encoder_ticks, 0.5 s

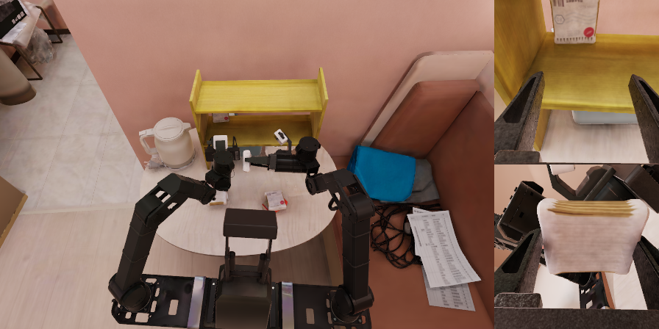R joints 23 115 -56 -60 67 57, 354 -16 246, 3 100 0, 50 -1 -87, 73. L joints -40 120 -63 -51 44 -8, 475 79 206, 99 8 -13, 8 -100 0, 72. Camera -182 -47 1010, 57 4 -82, 4 -100 -2
2304,3355,1406,1361,2810,2695,73,1596,3418,1335,1470,2553,1956,72

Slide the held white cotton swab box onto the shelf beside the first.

2313,3359,1401,1365,2806,2695,32,1649,3273,1437,1565,2244,1982,71
